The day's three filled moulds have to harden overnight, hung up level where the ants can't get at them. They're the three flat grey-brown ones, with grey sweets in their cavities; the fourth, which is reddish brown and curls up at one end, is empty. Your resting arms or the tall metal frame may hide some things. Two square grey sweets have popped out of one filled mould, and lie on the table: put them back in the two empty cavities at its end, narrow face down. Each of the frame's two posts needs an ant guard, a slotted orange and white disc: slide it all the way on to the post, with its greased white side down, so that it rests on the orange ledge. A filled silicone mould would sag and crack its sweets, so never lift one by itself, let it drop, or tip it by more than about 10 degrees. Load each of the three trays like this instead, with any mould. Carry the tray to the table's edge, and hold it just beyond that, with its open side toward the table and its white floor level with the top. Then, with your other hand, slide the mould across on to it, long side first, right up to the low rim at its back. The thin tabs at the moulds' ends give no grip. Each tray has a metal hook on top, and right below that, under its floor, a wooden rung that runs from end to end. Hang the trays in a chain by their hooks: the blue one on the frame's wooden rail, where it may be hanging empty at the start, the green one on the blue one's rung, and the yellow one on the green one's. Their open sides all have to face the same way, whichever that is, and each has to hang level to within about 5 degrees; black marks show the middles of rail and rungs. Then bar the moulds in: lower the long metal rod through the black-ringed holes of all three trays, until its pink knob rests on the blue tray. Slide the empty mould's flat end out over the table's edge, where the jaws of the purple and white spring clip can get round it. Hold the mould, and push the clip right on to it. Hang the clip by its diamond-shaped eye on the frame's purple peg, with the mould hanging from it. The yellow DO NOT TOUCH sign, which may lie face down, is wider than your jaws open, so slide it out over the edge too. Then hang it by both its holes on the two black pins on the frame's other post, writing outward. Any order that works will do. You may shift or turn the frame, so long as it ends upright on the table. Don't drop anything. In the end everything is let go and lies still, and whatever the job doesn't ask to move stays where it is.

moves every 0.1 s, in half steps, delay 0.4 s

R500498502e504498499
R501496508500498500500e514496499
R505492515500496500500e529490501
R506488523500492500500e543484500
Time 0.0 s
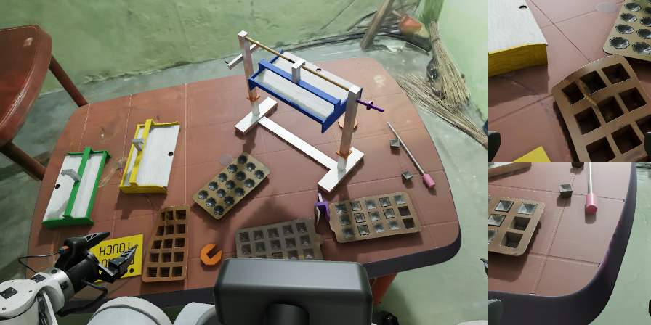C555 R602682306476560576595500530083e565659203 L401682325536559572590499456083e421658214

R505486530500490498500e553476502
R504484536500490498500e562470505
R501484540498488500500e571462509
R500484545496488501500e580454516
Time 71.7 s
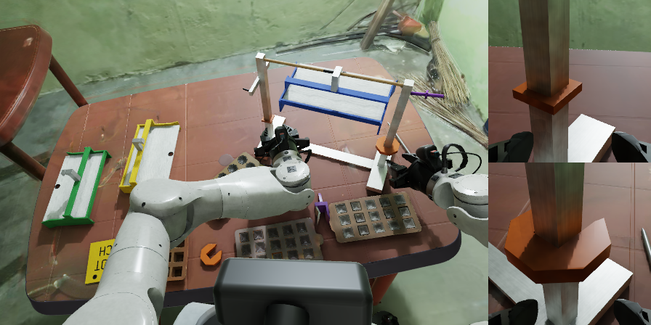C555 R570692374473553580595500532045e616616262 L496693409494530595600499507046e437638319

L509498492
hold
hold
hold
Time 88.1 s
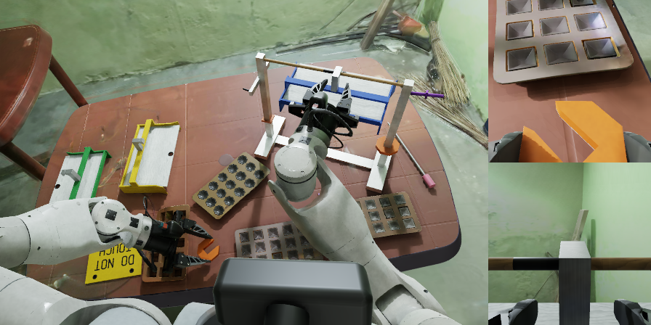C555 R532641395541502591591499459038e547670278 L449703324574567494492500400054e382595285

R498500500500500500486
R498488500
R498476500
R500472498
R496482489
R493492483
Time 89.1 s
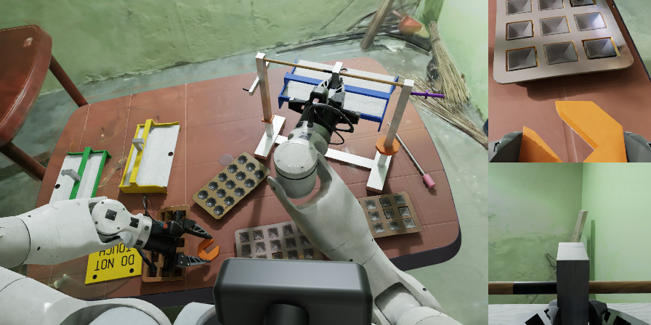C555 R531637394541502591591500459014e546670279 L449703324574567494492500400054e382595285

R492498487
R492498489
R494498487
R494498487
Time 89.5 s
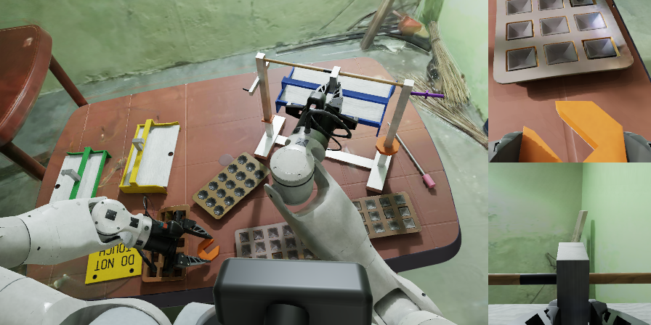C555 R530637390541502591591500459014e545670277 L449703324574567494492500400054e382595285

R494496489
R494498491
R494498491
R494498491
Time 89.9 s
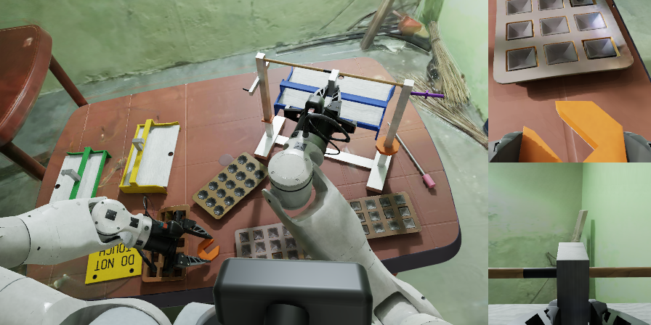C555 R529637388541502591591500459014e545671276 L449703324574567494492500400054e382595285

R494496491
R494496491
R494498491
R495498493
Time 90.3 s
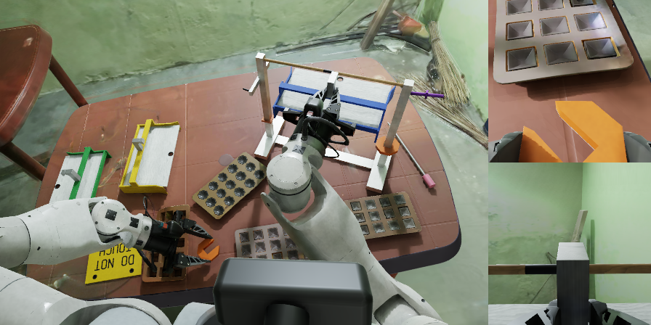C555 R528637387541502591591500459014e545671275 L449703324574567494492500400054e382595285

R495498493
R494496491
R494498491
R494498491
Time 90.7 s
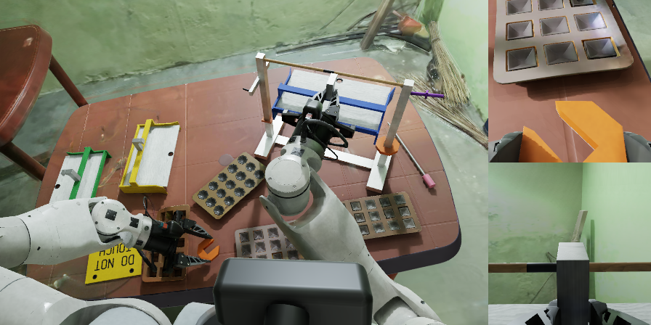C555 R527637385541502591591500459014e545672274 L449703324574567494492500400054e382595285

R497498492
R497498496
R498498498
hold
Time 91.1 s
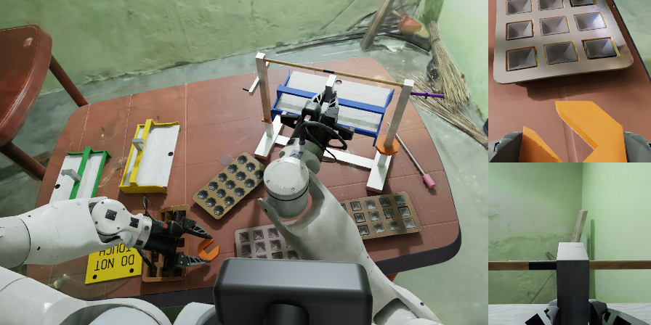C555 R527637384541502591591500459014e544672273 L449703324574567494492500400054e382595285

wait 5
R502508500500498502490e505502495
R506530499501492504490e520508478
R509558496501484506490e542516454
R516582487503478508490e563518432
R515592473504472509490e578514413
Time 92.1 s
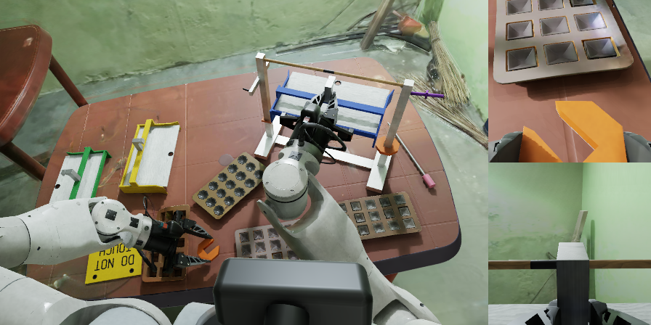C555 R526637383541502591591500459014e545672272 L449703324574567494492500400054e382595285

R512592455505466507490e589502398
R503578436509460506490e596488389
R489564417511454506490e599472386
R477546398511452504490e596456393
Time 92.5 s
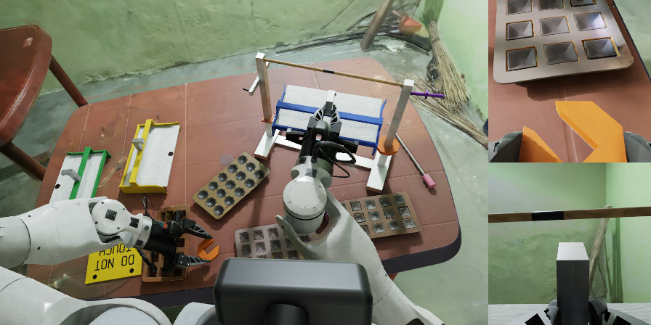C555 R527649382528501596596505472014e554674262 L449703324574567494492500400054e382595285

R467528386511450502490e592442404
R458510382511450504490e583434420
R458498384511452504490e572432436
R462490393509458504490e558438453
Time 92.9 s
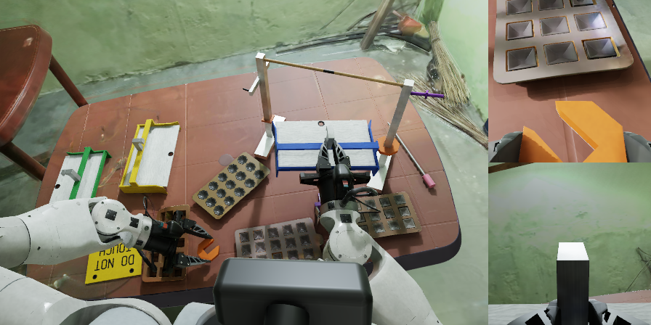C555 R525663368496494600599511504014e573671241 L449703324574567494492500400054e382595285

R472488416507470503490e543450470
R483490450504482501490e524470486
R494496481502492502490e509488494
R501496496
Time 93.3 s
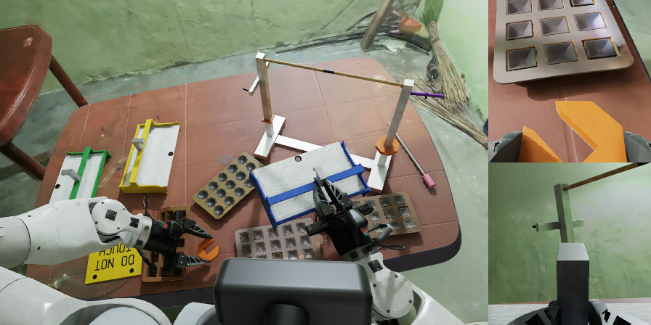C555 R516664345462485591591512540014e589659227 L449703324574567494492500400054e382595285

hold
hold
hold
hold
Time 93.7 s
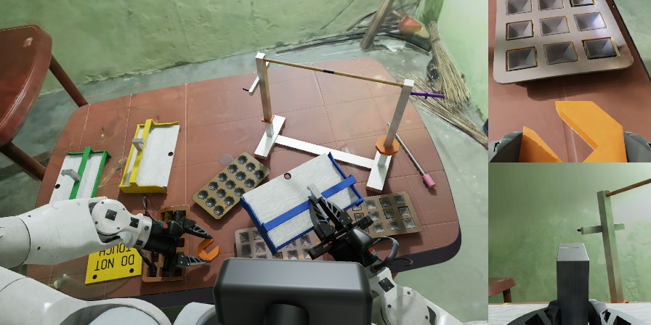C555 R512663336452482586586512550014e594653223 L449703324574567494492500400054e382595285

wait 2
R504500499500502502490e495500493
R517502495501504504490e486500476
R536508485501510508490e473498450
R559520477500516510490e458492428
R577532464497520509490e447480410
R596542448497524505490e439464401
R609552429495526497490e435446398
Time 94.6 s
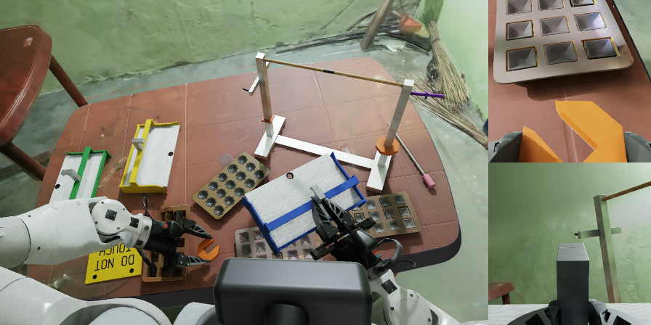C555 R515662335454480587586514549014e592653219 L449703324574567494492500400054e382595285

R614558410492526489490e433430400
R611556396491524481490e435418410
R600548392488520478490e440414426
R581538398486514478490e449418444
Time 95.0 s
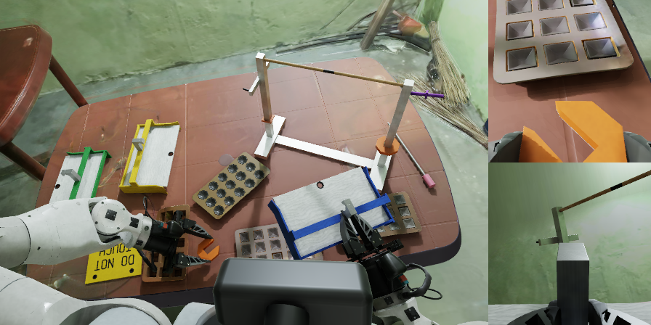C555 R531667326467477592591518537014e581648202 L449703324574567494492500400054e382595285

R562526416488510480490e463434462
R537516446492506487490e476458478
R514508477495504495490e490482492
R505502495
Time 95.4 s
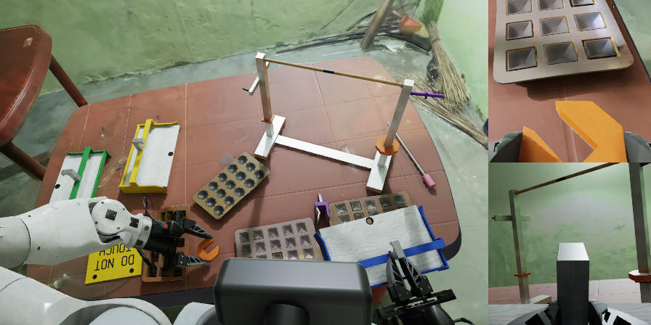C555 R549676308478484596597509524014e570635186 L449703324574567494492500400054e382595285

hold
hold
hold
R507528493498500498490e492512501
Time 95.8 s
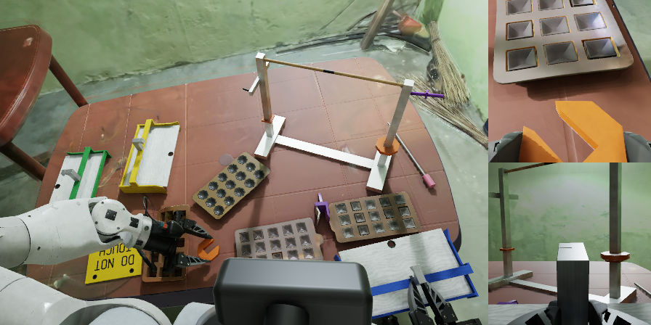C555 R558679297482492598598501519014e565625181 L449703324574567494492500400054e382595285

R519588472489504494490e468538504
R526636455480508493490e449556509
R519618460483506497490e455548510
R509556482492504499490e479526508
R506512499
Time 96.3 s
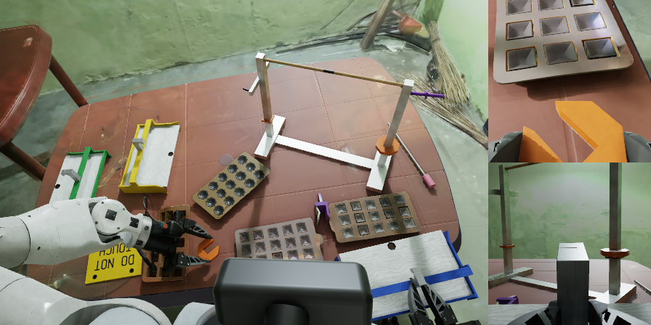C555 R558684295481494598598500519014e563627181 L449703324574567494492500400054e382595285

hold
hold
hold
L501498508500498500490e503498504
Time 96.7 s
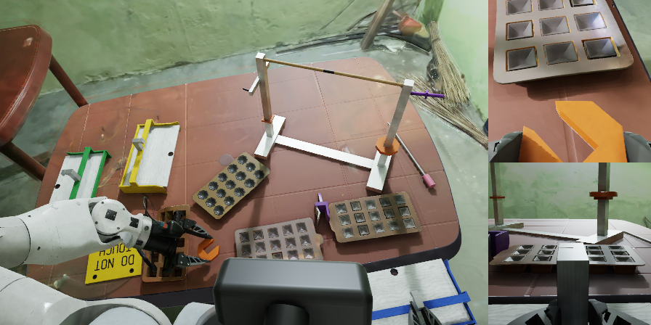C555 R561701289485503599599500515014e557634182 L449703324574567494492500400054e382595285

L510492531504492499490e508492513
L520484565510484500490e515484528
L533476594512478498490e526480542
L545470614515474495490e534480555
L554468628517468495490e544480561
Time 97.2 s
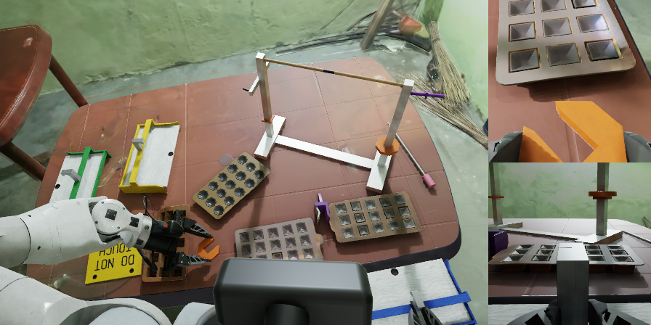C555 R561701289485503599599500515014e557634182 L450702325575566496494500400054e383594286

L567466634517464495490e553482568
L577466632517464493490e562486572
L586470625515464491490e570492573
L591478611511462492490e576500570
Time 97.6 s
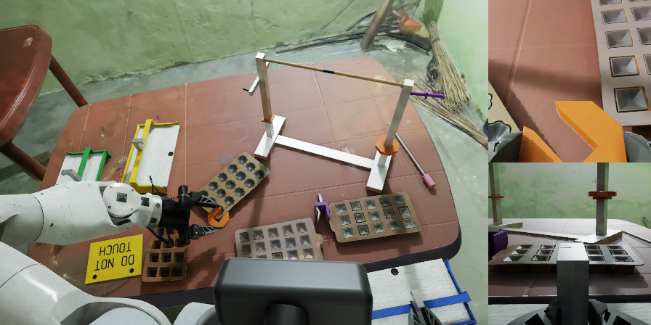C555 R561701289485503599599500515014e557634182 L457697347575564516513510401054e389591294

L594486591507462493490e581506565
L592498569505462493490e582512558
L586508547501466494490e580518550
L580516524497470494490e575520541
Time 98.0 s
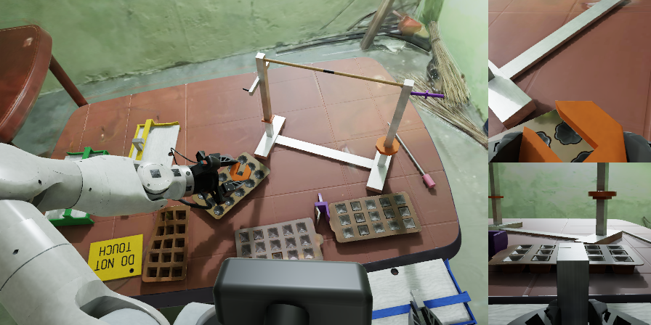C555 R561701289485503599599500515014e557634182 L473689375570556545541519411054e402588308

L567520512495472497490e567520531
L555522498494478499490e555520524
L540518495494484499490e541514515
L524510496496490499490e526510509
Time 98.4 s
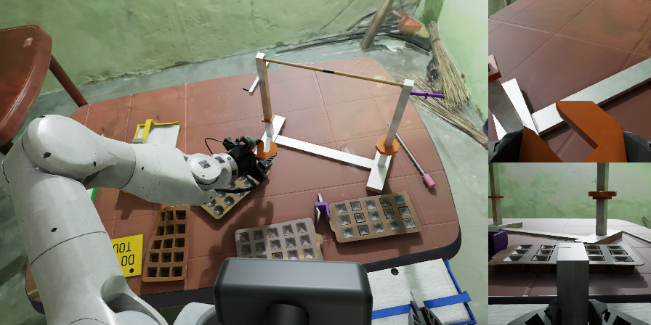C555 R561701289485503599599500515014e557634182 L491689389557551564565518427054e418591320

L509504496e511504504
L504502499
hold
hold
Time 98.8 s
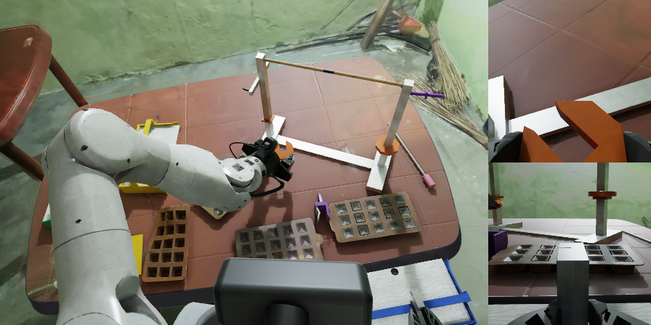C555 R561701289485503599599500515014e557634182 L501692389548553570576515437054e428594324

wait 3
L504496511504496499490e504504501
L514480544508486499490e518512507
L527460580513472496490e534524510
L533440606515456491490e549534513
L531440604510444486490e559546514
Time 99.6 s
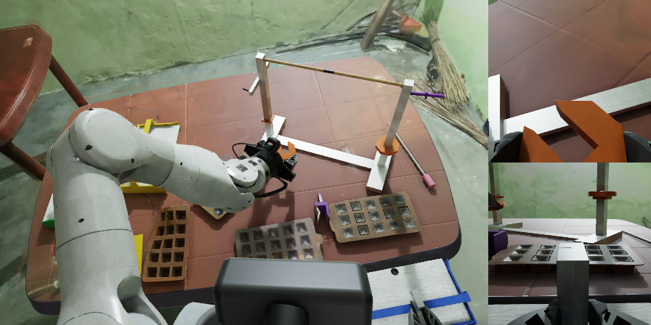C555 R561701289485503599599500515014e557634182 L502693389547553571577515438054e430595325

L522444589505434483490e567552510
L505464560494430481490e570556504
L492490526482430479490e565554498
L481514497472434483490e560552493
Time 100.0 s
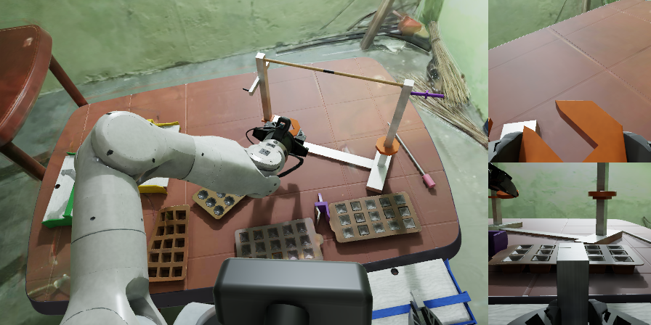C555 R561701289485503599599500515014e557634182 L507684406529546584591515461054e438600327

L481532473469444485490e551546491
L484534466472456489490e539534491
L489524475480474493490e523520494
L496510491493490497490e508508499
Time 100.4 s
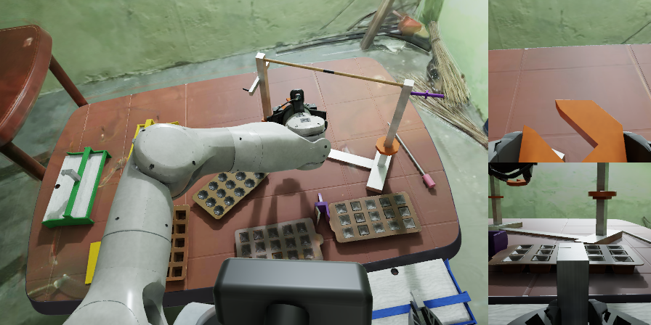C555 R561701289485503599599500515014e557634182 L507679415491552585600502509054e451611327

L496502499
hold
hold
hold
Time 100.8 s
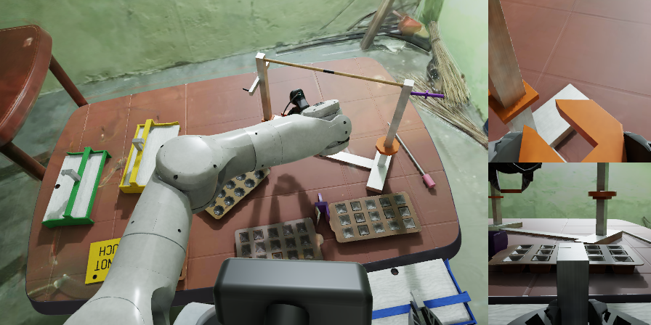C555 R561701289485503599599500515014e557634182 L505685409474566571594500534054e459617326

hold
L489502506
L477504510
L472506513500500502490
L478506512
L489506506
L489502504
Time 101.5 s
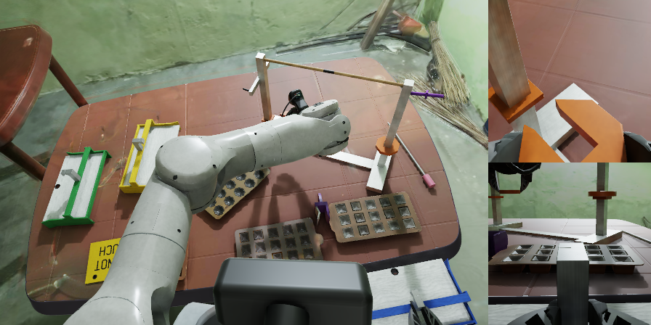C555 R561701289485503599599500515014e557634182 L503685410474566570594499535054e458617326

L491502504
L489500508
L491500508e498488502
L489498506e496486503
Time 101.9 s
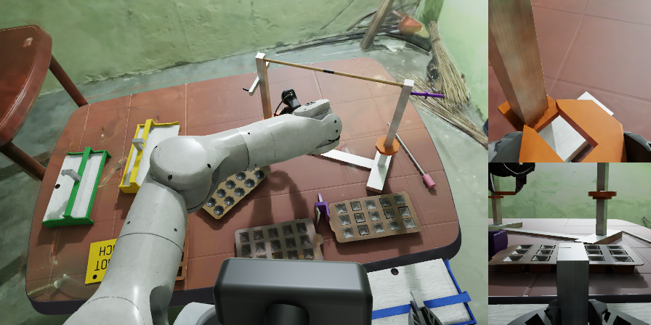C555 R561701289485503599599500515014e557634182 L500686411473566570594500535054e456618326

L487496508
L489498506
L489500506
L489500506
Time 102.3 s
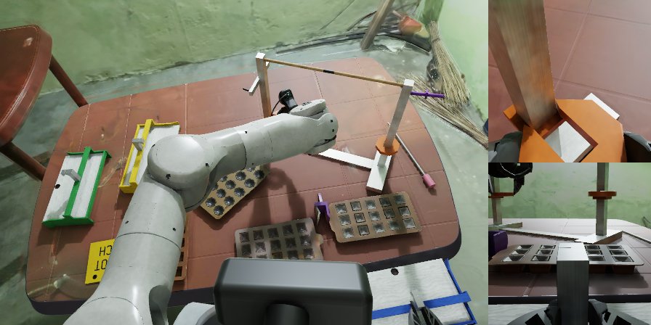C555 R561701289485503599599500515014e557634182 L498687412474566570594500535054e455617327

L487500506
L491498506
L492498503
L491500504
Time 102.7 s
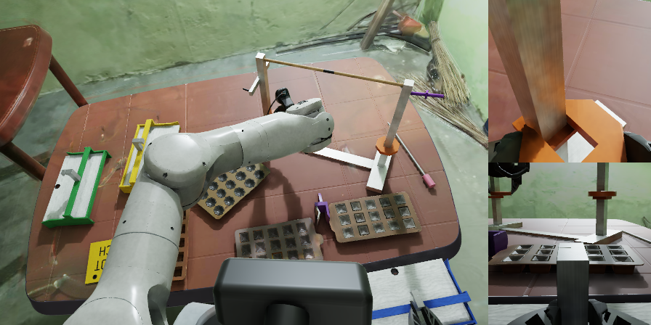C555 R561701289485503599599500515014e557634182 L496686413473566570594500535054e454616327

L489500506
L493500505
L492500503
L492500503
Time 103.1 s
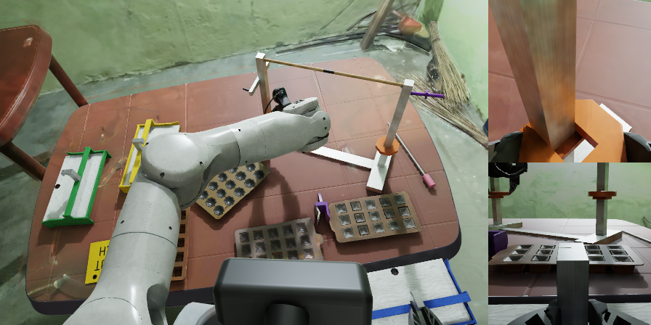C555 R561701289485503599599500515014e557634182 L494686414474566570594500535054e452616327

L491500506
L491498506
L491498506
L491498506
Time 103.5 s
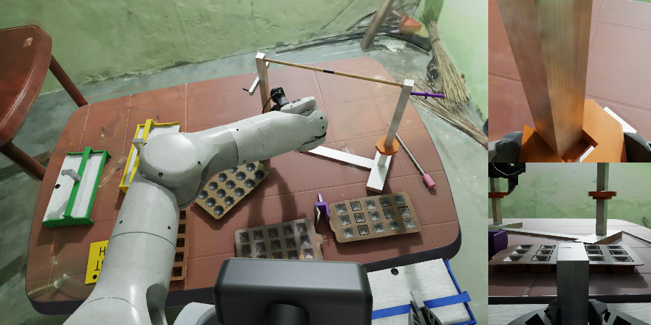C555 R561701289485503599599500515014e557634182 L493686414474566570594500535054e452616327

L491500504
L492498503
L494500503e502492502
L496504503
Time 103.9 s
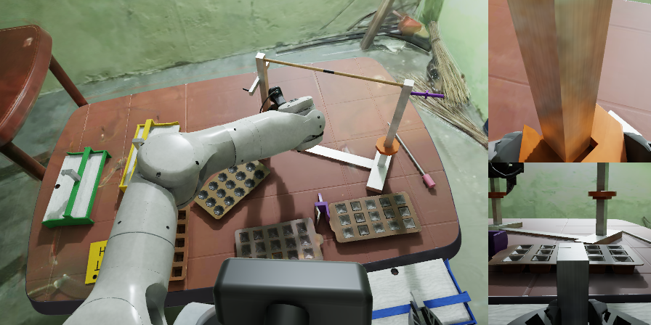C555 R561701289485503599599500515014e557634182 L491686415473566570594500535054e451615327

hold
hold
hold
hold
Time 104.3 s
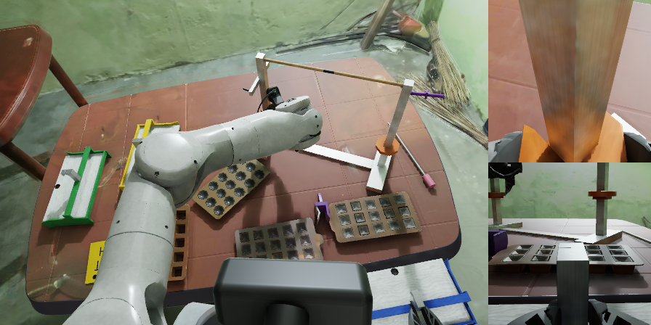C555 R561701289485503599599500515014e557634182 L491686416474566570594500535054e450615327

L498502500500500500515
L498502500500500500515
L498502500500500500513
hold
hold
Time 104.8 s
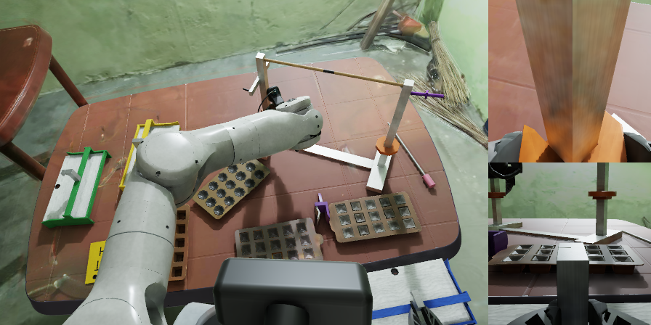C555 R561701289485503599599500515014e557634182 L491686416474566571594500535055e451615327

hold
hold
L504492491
L507484482
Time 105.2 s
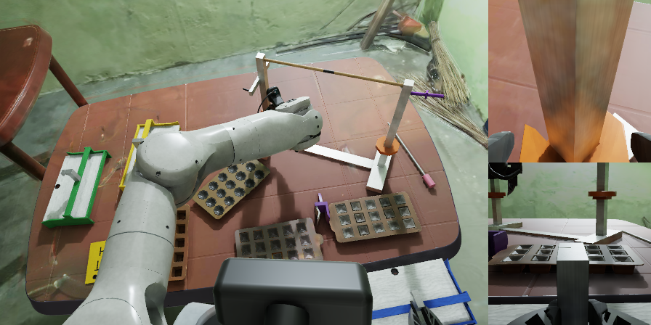C555 R561701289485503599599500515014e557634182 L490687416473566571594500535067e450614327

L511476480
L511478480
L510478478
L508478478
L511478480
L506488489
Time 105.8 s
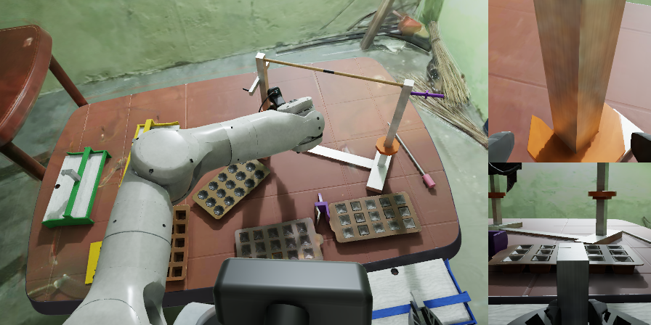C555 R561701289485503599599500515014e557634182 L491684413473566571594500535067e449613328

L503494495e504486501
Le504488501
L504494501
L506500499
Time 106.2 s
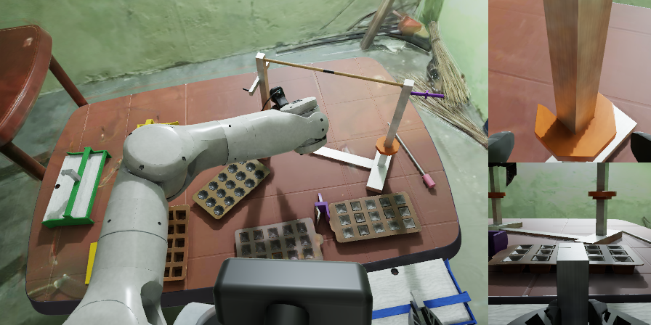C555 R561701289485503599599500515014e557634182 L493680409474566571594500535067e447610328

L506500499
L504498499
hold
hold
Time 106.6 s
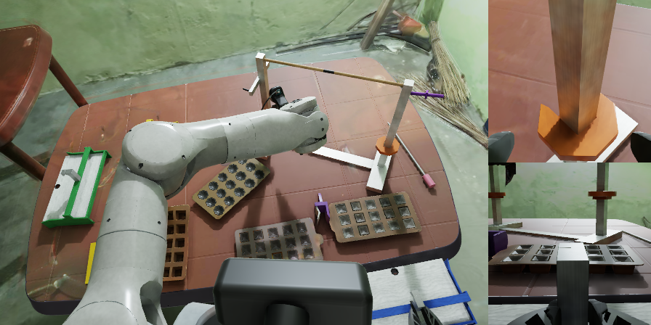C555 R561701289485503599599500515014e557634182 L493680409473566570594500535067e447608328

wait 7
L500500502502504500500e494500499
L500500510506516499500e469496499
L497500515511532494500e438492497
L501500504513544492500e413488491
L511500482512552488500e404488485
L522500455510554486500e404490477
L525498438506548487500e414492473
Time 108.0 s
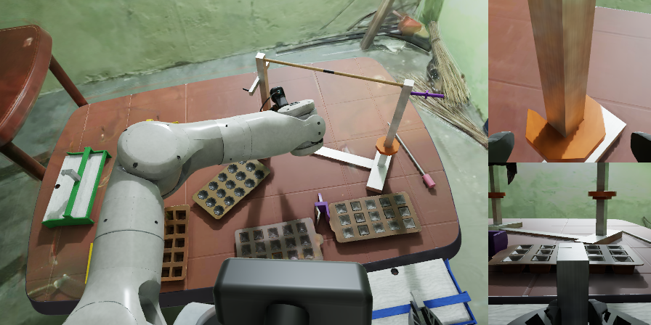C555 R561701289485503599599500515014e557634182 L494679410481564575596498526067e443608327

L529496434502540487500e433494476
L518496454500526490500e456494482
L504498479501510496500e482498491
L497498496
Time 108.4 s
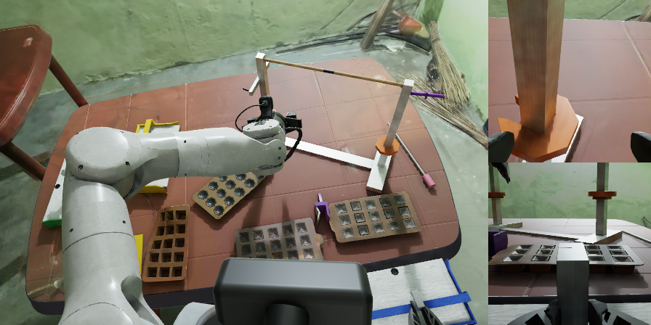C555 R561701289485503599599500515014e557634182 L497679406515557581599488490067e426606324

L496500501
L494500503
L494500503
L496500503
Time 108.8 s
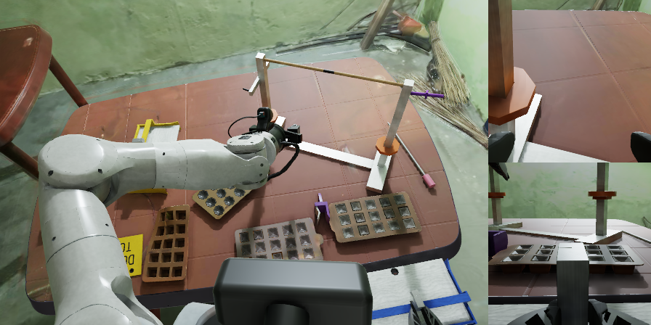C555 R561701289485503599599500515014e557634182 L500678398531555578595483474067e417605321

L496500503
L494500503
L494500503
L496500503
L496500503
L494500503
L494500503
L496500503
L501496506502502500500e500500500
L515486514510510498500e500502500
L536472520518522499500e502502502
L553462521524532500500e505504503
L568458516531542501500e507506503
L574460505533550504500e507506503
L575470486534556508500e507506503
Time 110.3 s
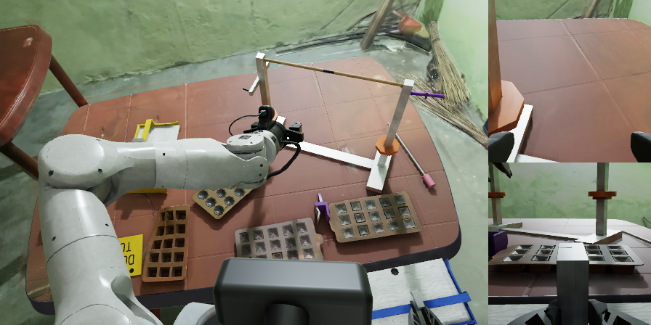C555 R561701289485503599599500515014e557634182 L503676399536551578593484467067e418605321

L568486471533560514500e509506503
L559506457530562521500e509506504
L543524447525560526500e509506503
L526542444522558531500e507506503
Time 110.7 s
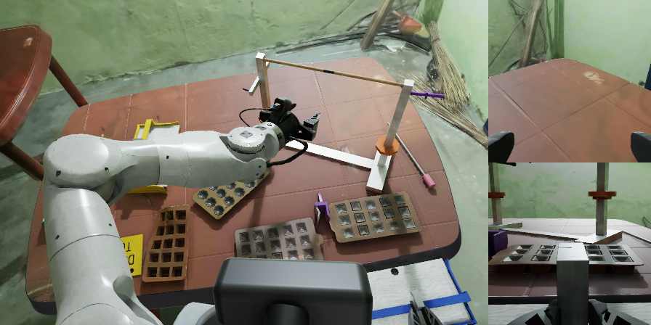C555 R561701289485503599599500515014e557634182 L519666400562534571576497435067e419606322

L508554446518552531500e507506503
L494560454516544532500e507506503
L483556462511536528500e507504503
L481546473506526523500e504504501
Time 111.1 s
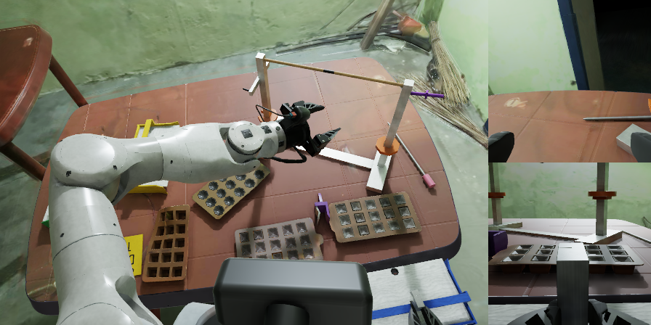C555 R561701289485503599599500515014e557634182 L531668390584533543537523410067e421607323

L485528486504514513500e502502502
L495510497501504504500e502502500
L498504500
hold
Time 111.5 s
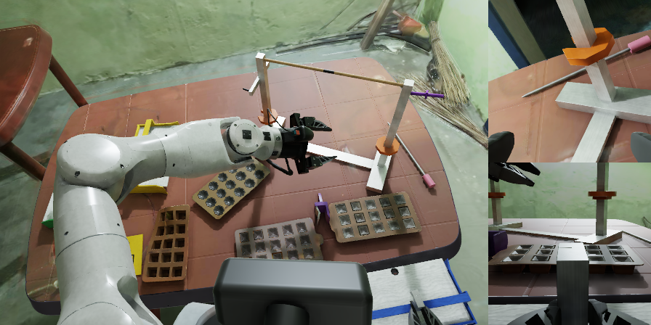C555 R561701289485503599599500515014e557634182 L530679380585549521502536407067e422607323

hold
hold
hold
hold
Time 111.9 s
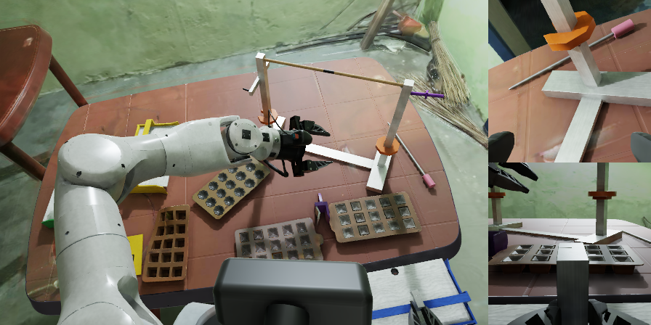C555 R561701289485503599599500515014e557634182 L529681379584552518497537407067e422608323

L507500495502504502500e504500501
L523500482505516505500e517500505
L544502462510532512500e535502512
L558506449515544518500e550502515
L562512440518554523500e564504517
L556520439522558531500e574504515
L547524445525560536500e581504512
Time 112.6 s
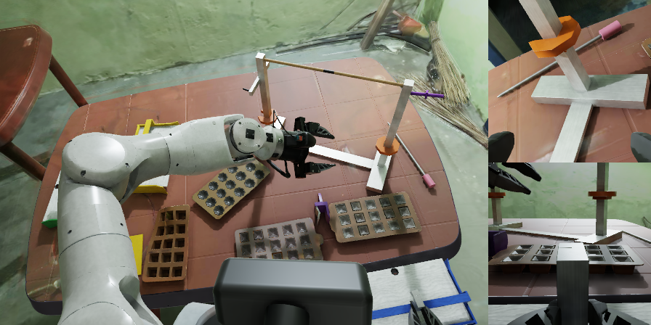C555 R561701289485503599599500515014e557634182 L532682376583554512487539409068e425608324

L536526451528560540500e589504506
L524524467530554543500e589504500
L513520483531548545500e588504494
L505512495531542545500e585504489
